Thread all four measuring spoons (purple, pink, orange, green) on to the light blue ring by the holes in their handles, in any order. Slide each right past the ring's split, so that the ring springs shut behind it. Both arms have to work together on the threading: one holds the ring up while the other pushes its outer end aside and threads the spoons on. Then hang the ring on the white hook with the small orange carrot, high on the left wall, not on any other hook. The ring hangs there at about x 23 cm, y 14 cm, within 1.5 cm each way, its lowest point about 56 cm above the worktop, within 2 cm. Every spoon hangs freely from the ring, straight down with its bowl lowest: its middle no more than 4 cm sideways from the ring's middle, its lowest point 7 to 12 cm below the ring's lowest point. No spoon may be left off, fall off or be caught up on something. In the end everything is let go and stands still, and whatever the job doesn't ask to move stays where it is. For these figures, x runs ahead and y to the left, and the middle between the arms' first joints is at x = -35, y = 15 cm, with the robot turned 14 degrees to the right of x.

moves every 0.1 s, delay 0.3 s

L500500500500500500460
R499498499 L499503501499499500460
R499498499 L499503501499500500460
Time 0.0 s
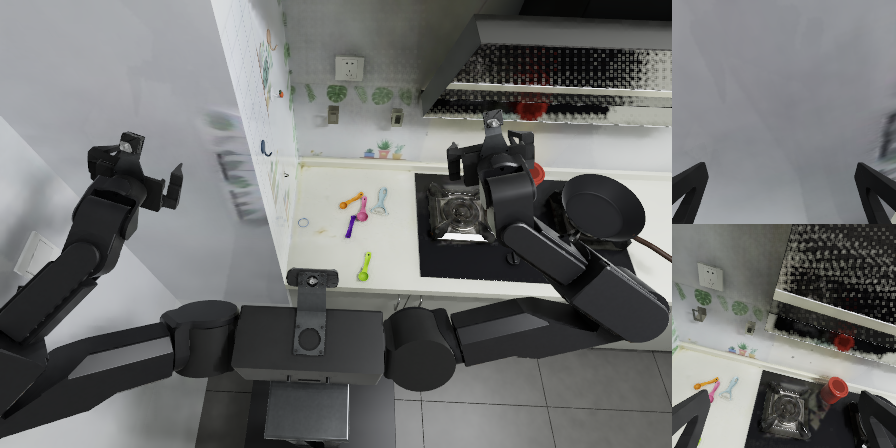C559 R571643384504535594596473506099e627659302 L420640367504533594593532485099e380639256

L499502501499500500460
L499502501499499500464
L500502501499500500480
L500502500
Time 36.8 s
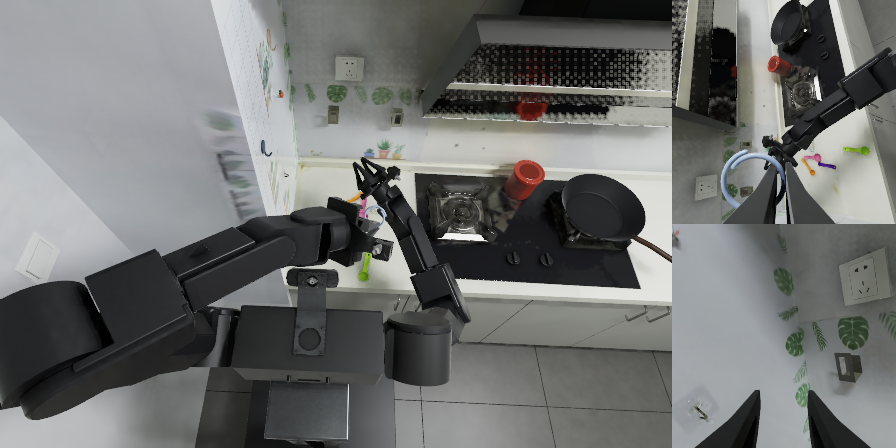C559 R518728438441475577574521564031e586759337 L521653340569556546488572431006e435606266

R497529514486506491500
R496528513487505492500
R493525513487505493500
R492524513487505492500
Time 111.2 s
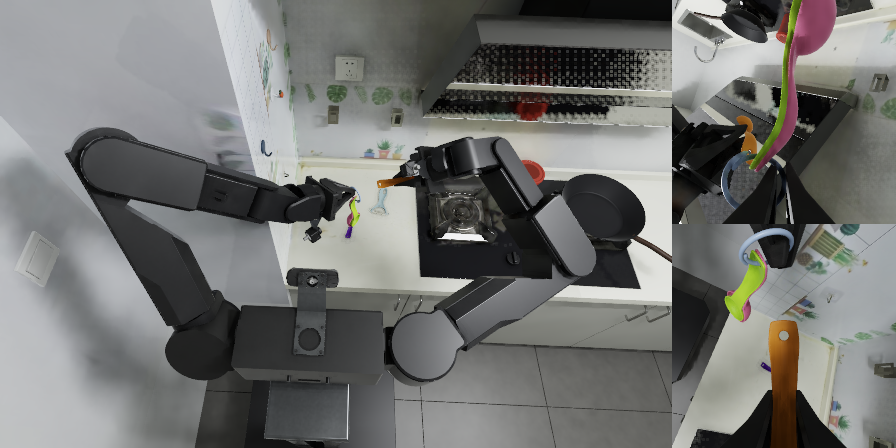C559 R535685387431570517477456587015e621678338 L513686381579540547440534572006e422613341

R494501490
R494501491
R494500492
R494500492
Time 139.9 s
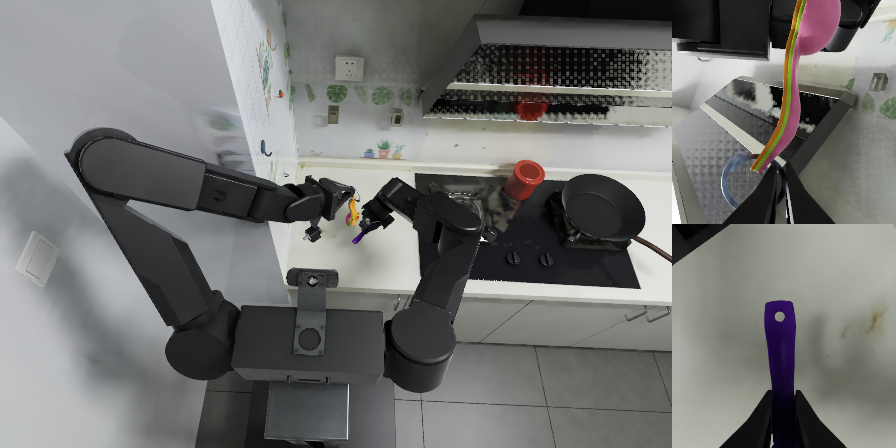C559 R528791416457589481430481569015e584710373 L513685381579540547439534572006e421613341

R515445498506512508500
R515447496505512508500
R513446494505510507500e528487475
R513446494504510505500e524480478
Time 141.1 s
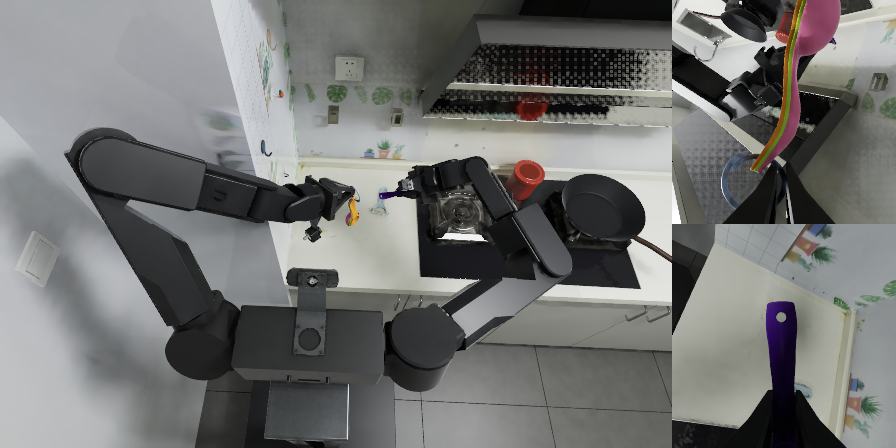C559 R546726410436574522481457588015e619693343 L513685381579540547439534572006e421613341

R494453474503500498500
R494455470503498497500
R492458471503498496500
R490460471504497496500
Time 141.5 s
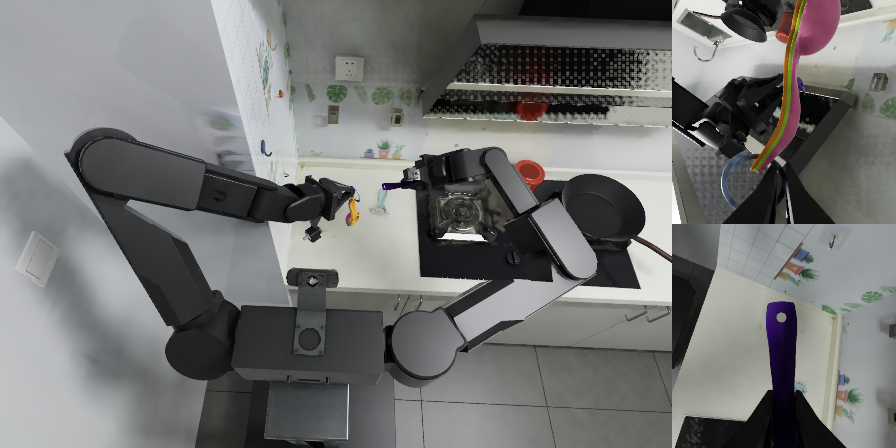C559 R545703400437573525485457589015e622678336 L513685381579540547439534572006e421613341

R486471472503497496500
R483480475502498497500
R485492481501498497500e498495501
R488498487501498498500e498500504
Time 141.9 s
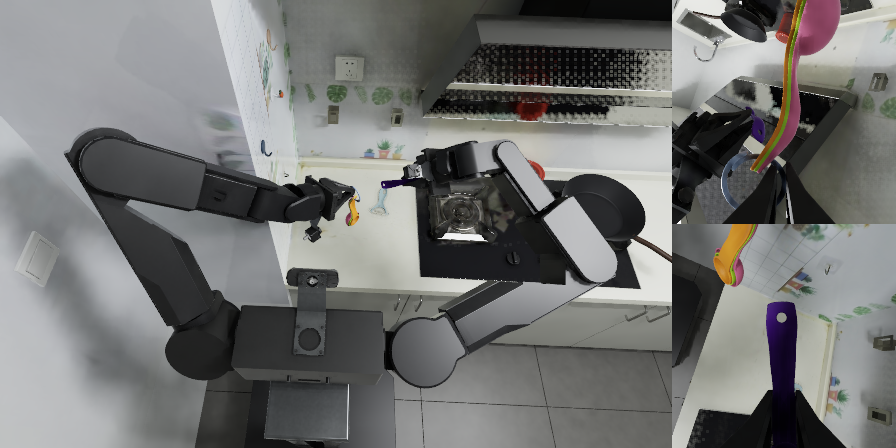C559 R541688391439575526482455588015e623669331 L513685381579540547439534572006e421613341

R488500491
R490502492
R490501493
R490501493
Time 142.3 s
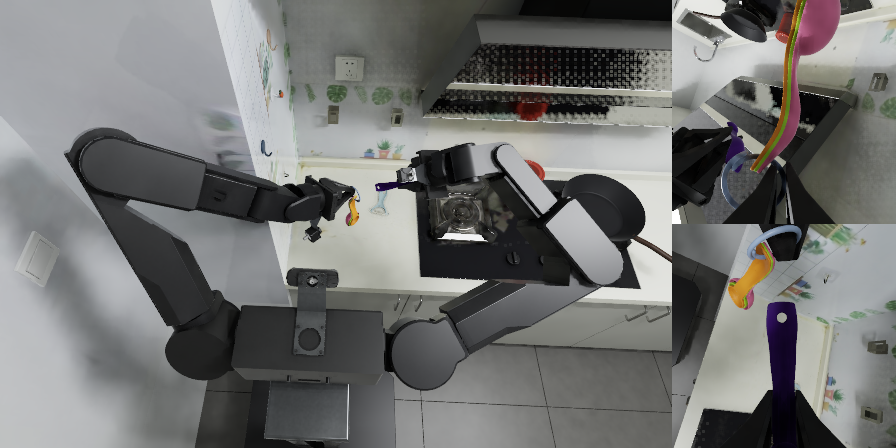C559 R538683385440575528482454587015e623666329 L513685381579540547439534572006e421613341

R489500493
R491501494501497498500
R493501496501497498500
R494501498
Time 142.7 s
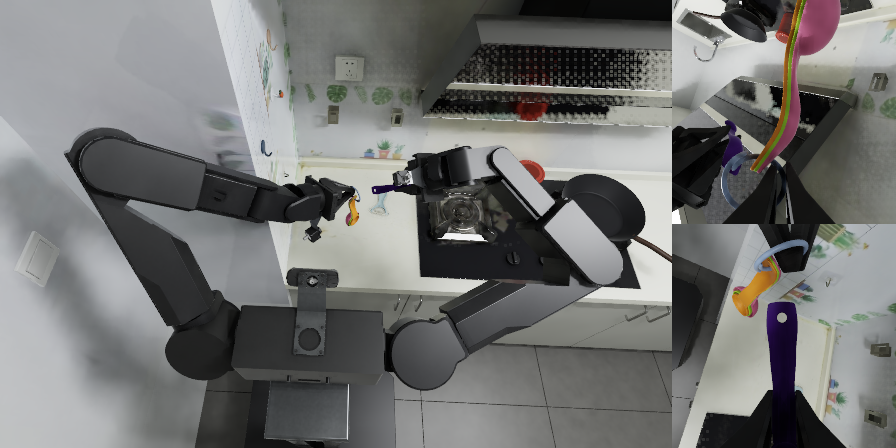C559 R535684383440575527483455587014e623666329 L513685381579540547439534572006e421613341

R494501498
R494501498
R494500498
R495500498
R498500499
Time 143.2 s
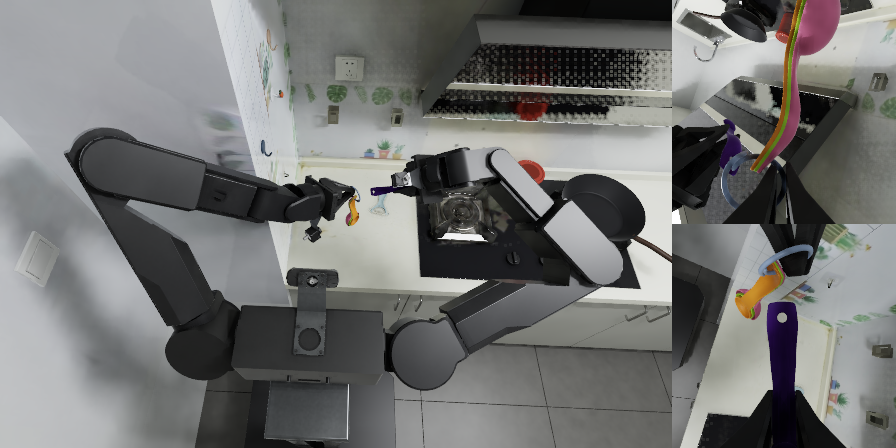C559 R535684383440575527482455587014e622666329 L513685381579540547439534572006e421613341

hold
hold
hold
hold
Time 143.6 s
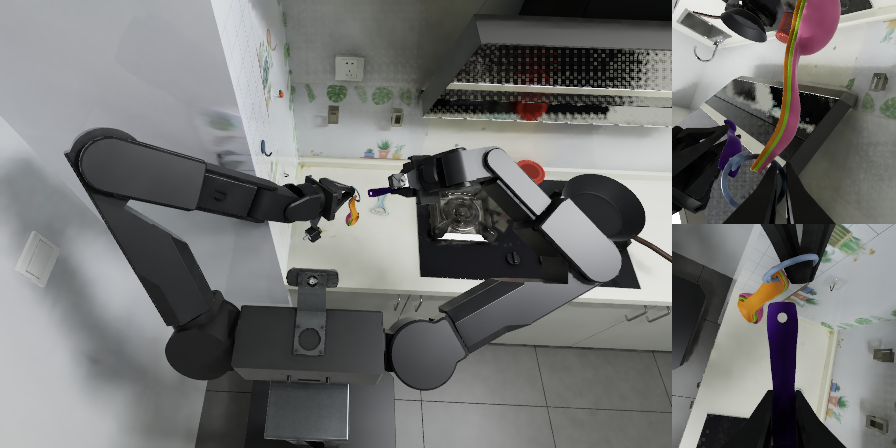C559 R534684382440576526481455587014e622665330 L513685381579540547439534572006e421613341

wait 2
R497501499500499500490
R495502499499498500490
R492503497499497499490
R491503497499497499490
R493503498
R495502497
R495502496
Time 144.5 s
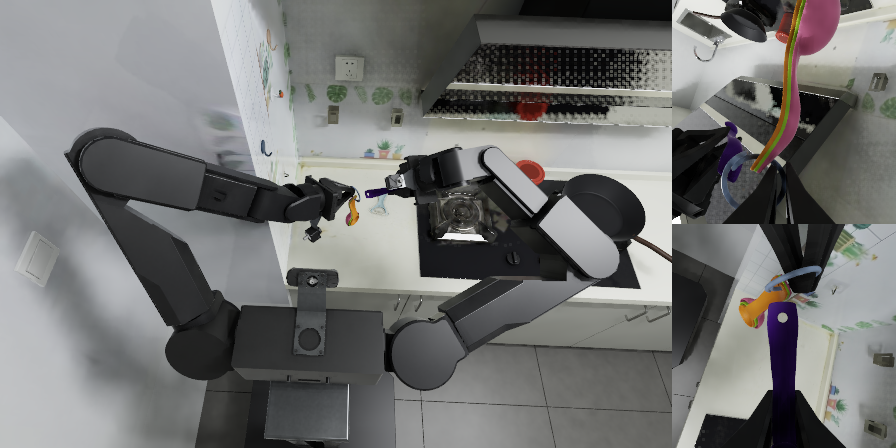C559 R531684382440577524477455586014e621665332 L513685381579540547439534572005e421613341

R494502495
R494501495
R494501495
R495501497
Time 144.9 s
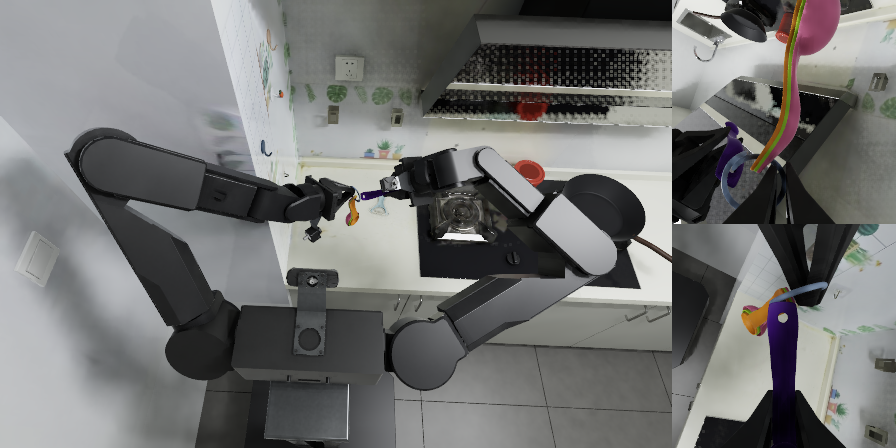C559 R529685381440577524477455586014e620664333 L513685381579540547439534572005e421613341

R497502498
R499502499
hold
hold
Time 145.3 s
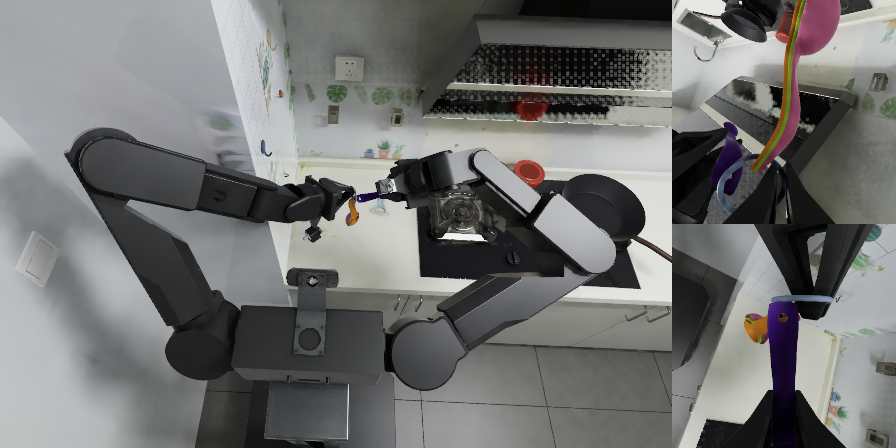C559 R527685379440577524476455586014e620664334 L513685381579540547439534572005e421613341

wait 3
R500502501
R500503501
R499503501
R499504502
R499504502
R499505502
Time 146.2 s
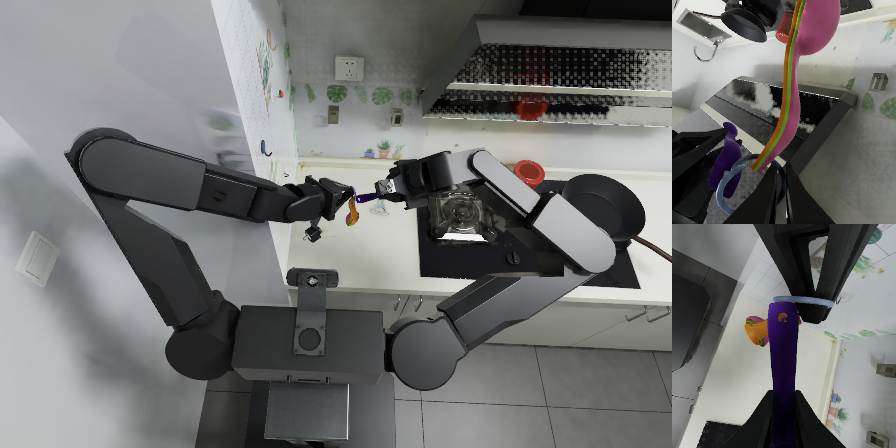C559 R527685379440576524476455586014e620664334 L513685381579540547439534572005e421613341

R499504501
R499503501
R499502500
R499502501
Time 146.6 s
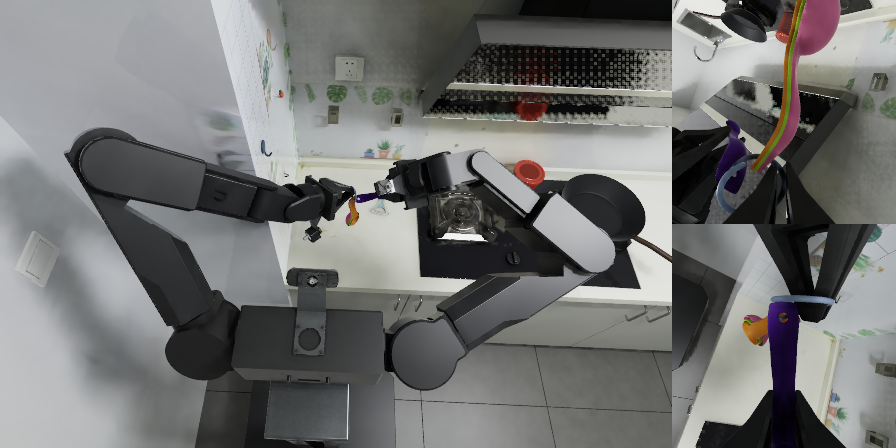C559 R527686380440576524476455586014e620664334 L513685381579540547439534572005e421613341

R499502501
R499502500
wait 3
R500499500
R501498499
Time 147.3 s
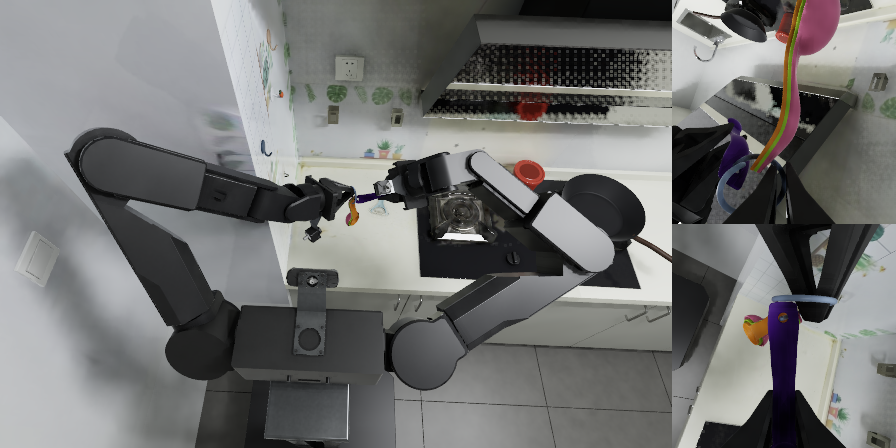C559 R526686380440577523476455586014e620664334 L513685381579540547439534572005e421613341

R501497498
R502497498
R503498497
R503499497499499500490
R503498498
R503498500
R503498501
R503498500
R503498501
R502499500
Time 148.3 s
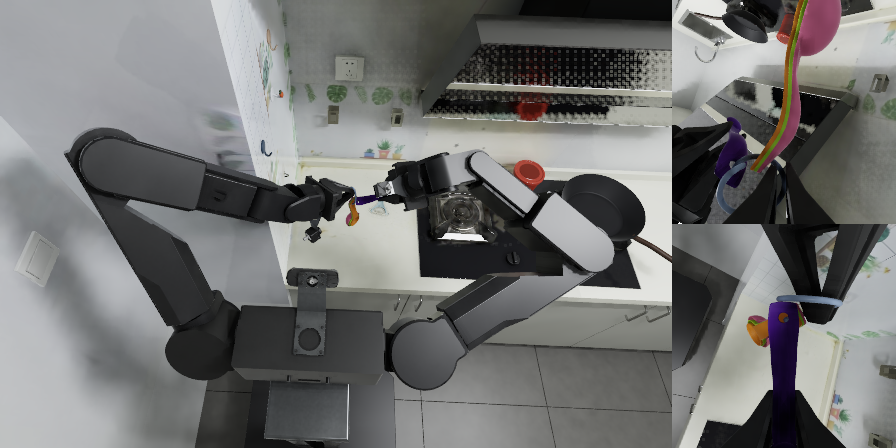C559 R527687379440577522475456586014e619664335 L513686381579540547440534572005e421613341

hold
R501499500
R501498501
R501499501
R500500501
R500501502
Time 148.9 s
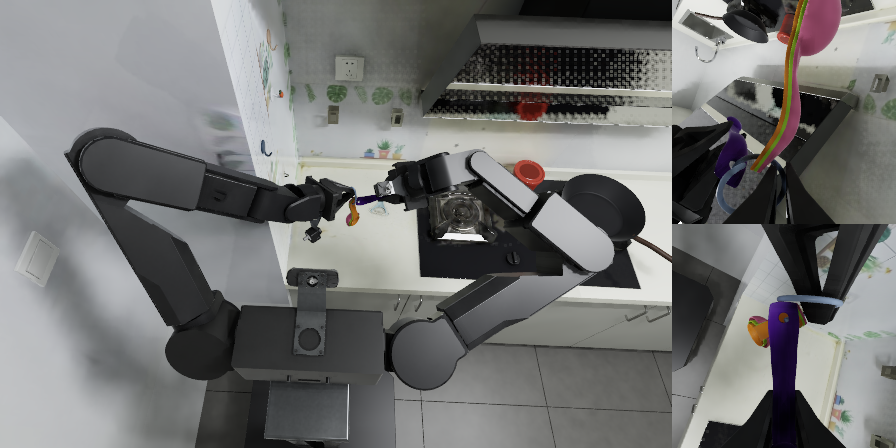C559 R527687379440577521475456586014e619664335 L513685381579540547440534572005e421613341

R499503502
R499503502
R499502502
R500501502
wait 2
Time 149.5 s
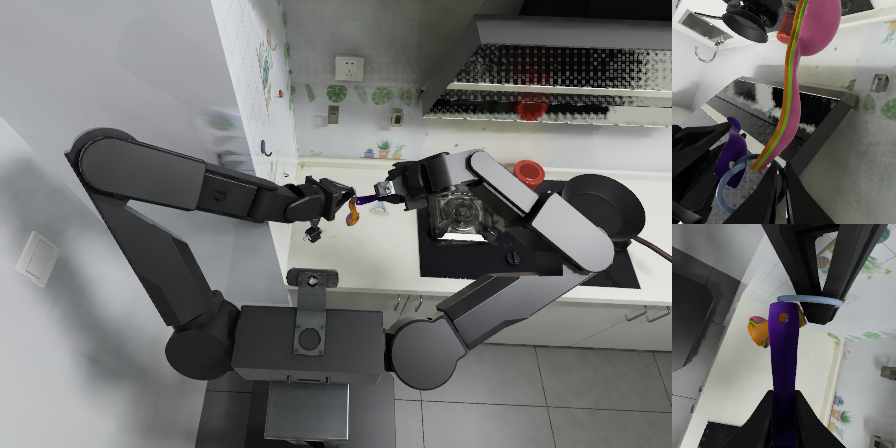C559 R527687379440577522475456586014e619664335 L513686381579540547440534572005e421613341

hold
hold
hold
hold
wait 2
